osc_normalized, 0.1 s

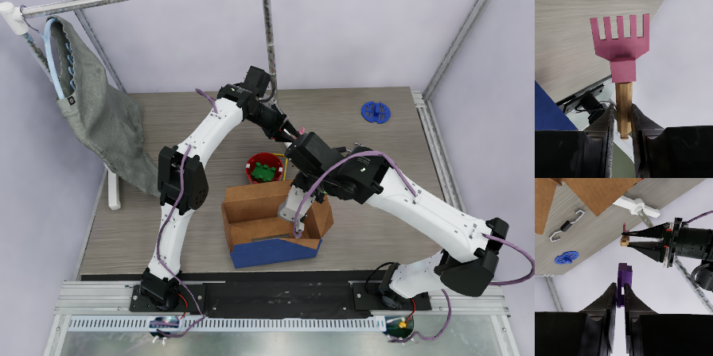R 256 -76 291, 56 23 -80, 32 83 46, 7. L 400 -61 194, 3 -76 -66, 43 -58 69, 14. Camera -175 17 950, 51 1 -86, -1 -100 -2

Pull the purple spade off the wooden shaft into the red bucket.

[0.002, 0.000, 0.003, 0.000, 0.000, 0.000, 1.00, 0.000, 0.000, 0.000, 0.000, 0.000, 0.000, 1.00]
